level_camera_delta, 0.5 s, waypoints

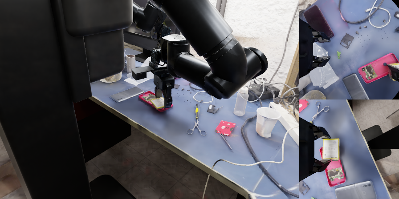R 56 480 797, 0 100 -1, -38 1 92, 72. L 64 458 1074, 0 100 -1, -98 0 -19, 53. Camera 516, 0 51 86, 100 0 0

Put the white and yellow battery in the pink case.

R500502529501482500494 L500500500500500500499
